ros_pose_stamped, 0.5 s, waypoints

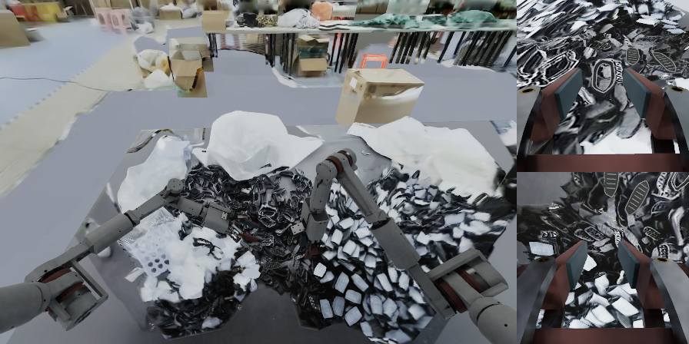R 528 -145 115, 0 1 -100, 98 21 0, 37. L 634 10 49, -6 -88 -48, -100 7 1, 49. Base. Camera 113 0 785, 76 0 -65, 1 -100 1
right_pose: {position: {x: 0.5278, y: -0.1453, z: 0.1149}, orientation: {x: -0.629, y: -0.778, z: -0.006, w: 0.005}}
right_gripper: {position: 0.0372}
left_pose: {position: {x: 0.6335, y: 0.0102, z: 0.0486}, orientation: {x: 0.588, y: -0.628, z: 0.346, w: 0.375}}
left_gripper: {position: 0.0489}
base: {forward: 0.0000, left: 0.0000, turn_left: 0.000}

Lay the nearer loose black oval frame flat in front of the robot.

right_pose: {position: {x: 0.5282, y: -0.1452, z: 0.1151}, orientation: {x: -0.630, y: -0.776, z: -0.006, w: 0.004}}
right_gripper: {position: 0.0361}
left_pose: {position: {x: 0.6330, y: 0.0094, z: 0.0438}, orientation: {x: 0.589, y: -0.629, z: 0.339, w: 0.377}}
left_gripper: {position: 0.0470}
base: {forward: -0.0004, left: 0.0000, turn_left: 0.000}
